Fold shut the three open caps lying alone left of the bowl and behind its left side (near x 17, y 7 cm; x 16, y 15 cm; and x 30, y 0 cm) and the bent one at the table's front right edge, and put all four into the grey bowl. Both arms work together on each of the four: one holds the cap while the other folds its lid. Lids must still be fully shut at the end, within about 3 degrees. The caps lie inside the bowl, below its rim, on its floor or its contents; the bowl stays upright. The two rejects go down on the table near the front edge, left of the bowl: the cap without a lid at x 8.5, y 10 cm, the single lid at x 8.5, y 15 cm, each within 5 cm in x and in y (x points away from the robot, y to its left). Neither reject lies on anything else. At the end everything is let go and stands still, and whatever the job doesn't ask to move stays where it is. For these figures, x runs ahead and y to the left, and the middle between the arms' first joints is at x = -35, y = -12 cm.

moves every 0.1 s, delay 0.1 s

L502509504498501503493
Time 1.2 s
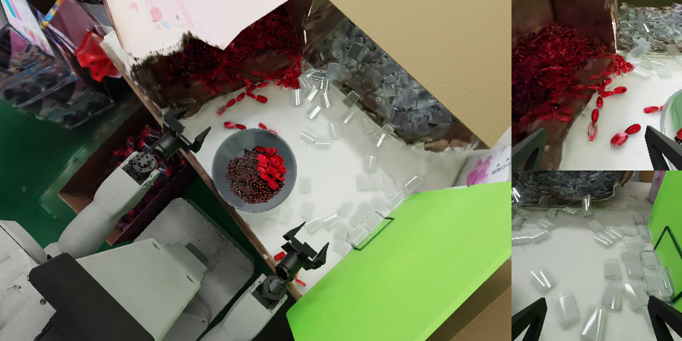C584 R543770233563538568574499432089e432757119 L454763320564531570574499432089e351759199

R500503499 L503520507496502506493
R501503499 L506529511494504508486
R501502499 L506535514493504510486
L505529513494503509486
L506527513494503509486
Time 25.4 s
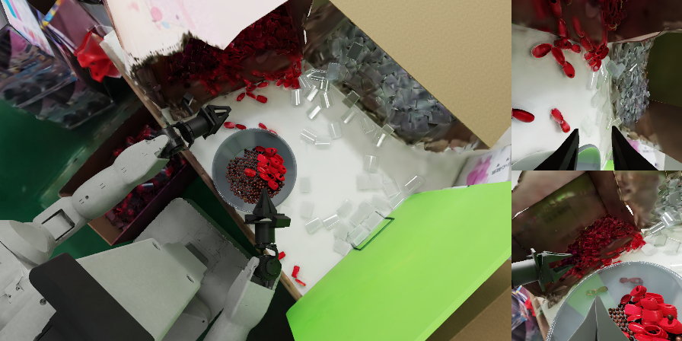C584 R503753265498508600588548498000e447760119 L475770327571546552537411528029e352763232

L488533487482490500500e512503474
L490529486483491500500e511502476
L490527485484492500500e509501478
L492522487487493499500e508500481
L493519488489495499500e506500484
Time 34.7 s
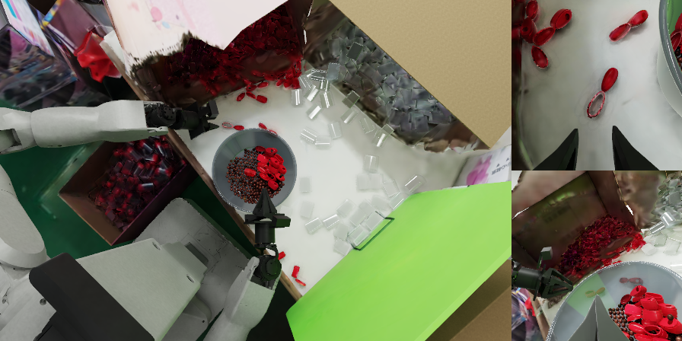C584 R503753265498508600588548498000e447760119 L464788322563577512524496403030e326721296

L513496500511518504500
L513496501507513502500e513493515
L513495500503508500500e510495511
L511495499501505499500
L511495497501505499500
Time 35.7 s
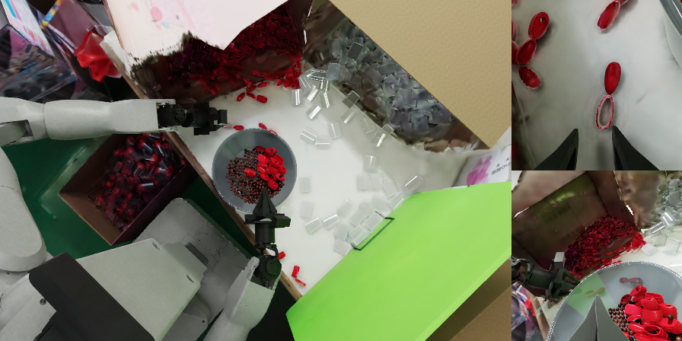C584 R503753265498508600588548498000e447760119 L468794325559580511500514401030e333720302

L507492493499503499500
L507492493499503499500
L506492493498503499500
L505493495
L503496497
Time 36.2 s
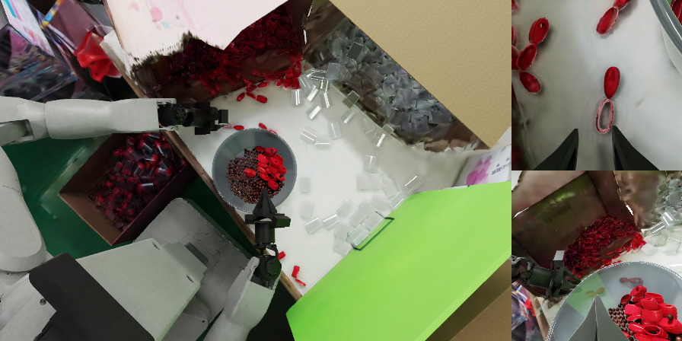C584 R503753265498508600588548498000e447760119 L469793325559580510499513401030e333720303

L502498497
L501499499
hold
hold
hold
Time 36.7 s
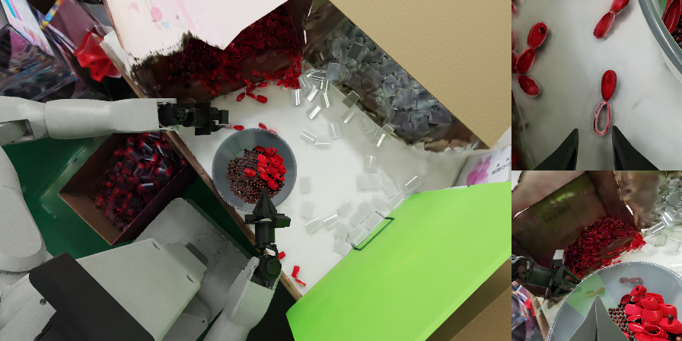C584 R503753265498508600588548498000e447760119 L469793324560580509498513401030e334720303

L503507497499501501500
L505513496498502502500
L505513497498502502500
L503512500
L503509502
L503508502
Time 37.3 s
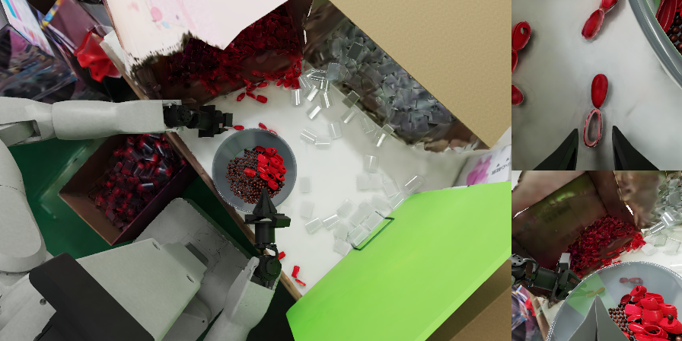C584 R503753265498508600588548498000e447760119 L472797322559581506495511401030e337722303

L502508500
L503508500
L502506501e504499504
L502506502e505498504
L503505503
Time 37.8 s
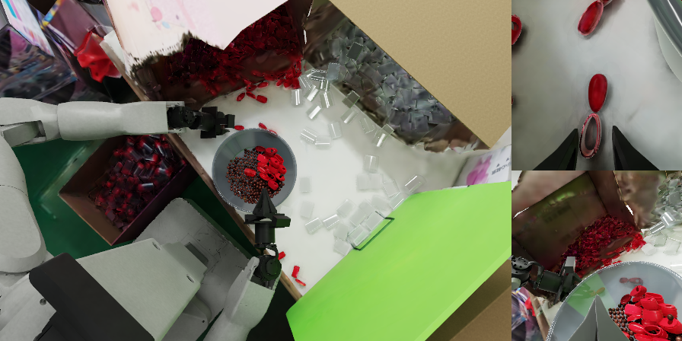C584 R503753265498508600588548498000e447760119 L473800321558581505495510401030e339724303

L502504505
L500503503
hold
L500500501500501500493
L500500501500501500493
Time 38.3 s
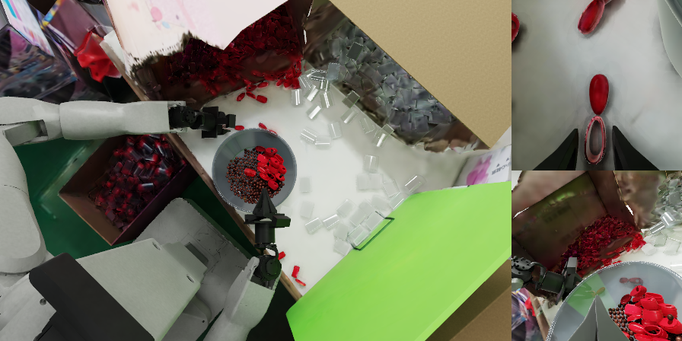C584 R503753265498508600588548498000e447760119 L473801322558581505495510401029e340724303

L500500502500500500488
L499501501500500500493
hold
hold
hold
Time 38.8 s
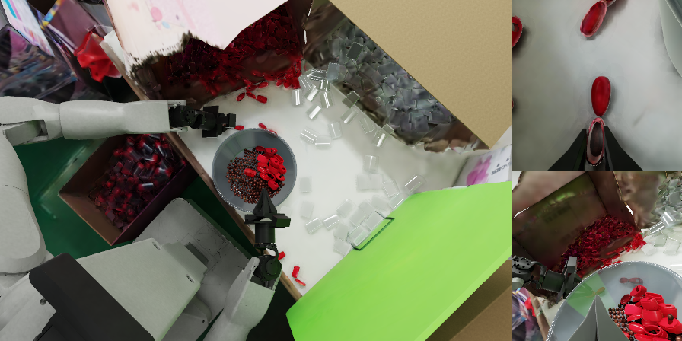C584 R503753265498508600588548498000e447760119 L474801323558581506495511401016e340724303

hold
L499501500500500501494
L500501500500500501494
L500500500500500500491
L499500501500500500495
L499500500500500500495
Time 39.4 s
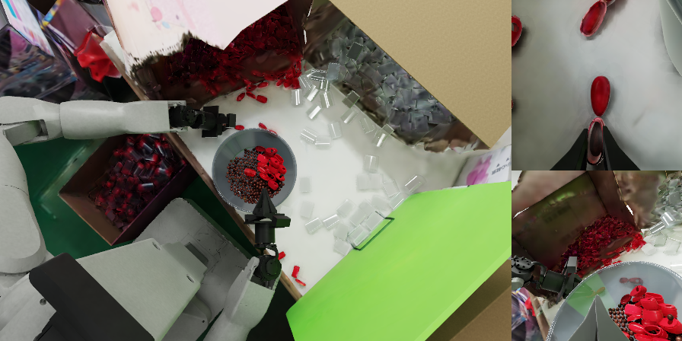C584 R503753265498508600588548498000e447760119 L474801323558581506495511401013e340724303

L500500500500500500495
hold
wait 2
L500500500500500500516
L500500500500500500516
L500500500500500500512
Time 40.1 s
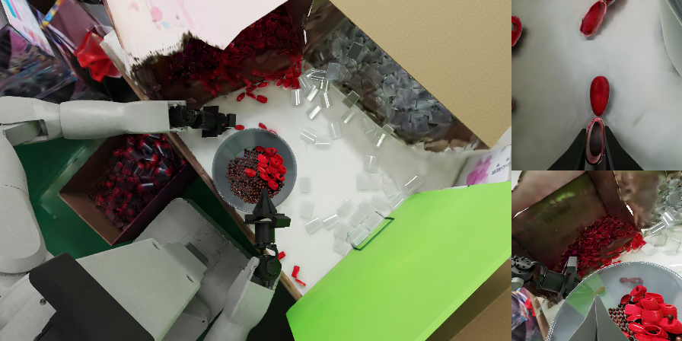C584 R503753265498508600588548498000e447760119 L474801323558581505495511401022e340724303

hold
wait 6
L499502500500499501500
L498505501500498501500
L498504500
L500502500
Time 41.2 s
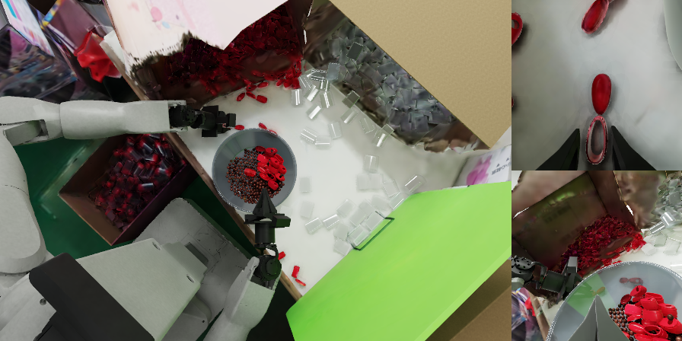C584 R503753265498508600588548498000e447760119 L473802323558581506495511401028e340724303

L501501498499500500493
L501500499499500500493
L501499500500499500491
hold
hold
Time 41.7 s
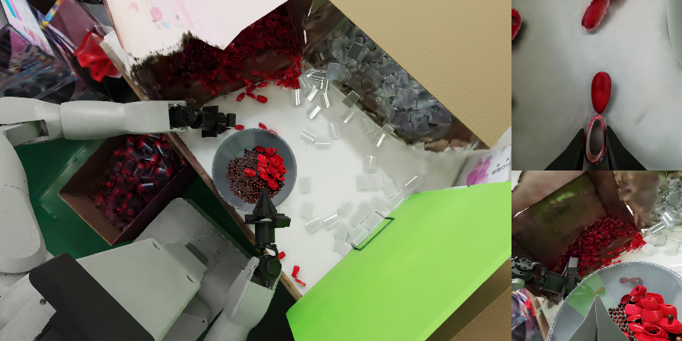C584 R503753265498508600588548498000e447760119 L473802323557582506496511401019e340724303

hold
hold
L500501499500500500493
L500501500500500500493
L500500500500500500493
hold
